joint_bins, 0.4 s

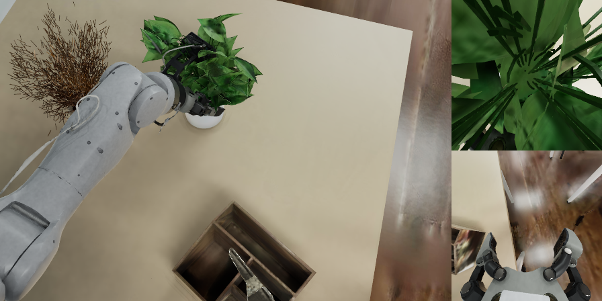R joints -88 -80 93 -125 -76 -3 64, 462 -244 193, 81 13 -58, 14 -99 -3, 121. L joints 44 -72 -87 -49 73 -14 -46, 640 376 71, 64 -5 -76, -7 -100 1, 103. Camera 236 7 905, 36 27 -90, 60 -80 0

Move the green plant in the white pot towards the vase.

128 128 128 128 128 128 128 255 128 128 128 128 128 128 128 144
